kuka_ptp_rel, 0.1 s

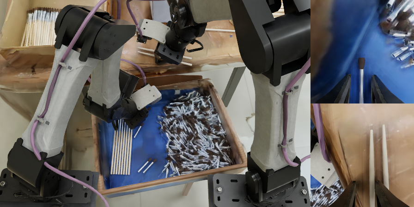R joints 24 118 70 -27 -19 -48, 356 -10 206, 10 40 -91, 97 -26 -1, 21. L joints -28 147 38 48 11 23, 277 42 22, 32 -40 -86, -80 -59 -3, 23. Camera -130 -11 906, 44 1 -90, 3 -100 0

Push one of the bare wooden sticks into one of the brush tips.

R: PTP_REL {A1 0.04, A2 0.19, A3 0.24, A4 -0.19, A5 0.10, A6 0.03}
R: GRIP(19.6)
L: GRIP(22.3)
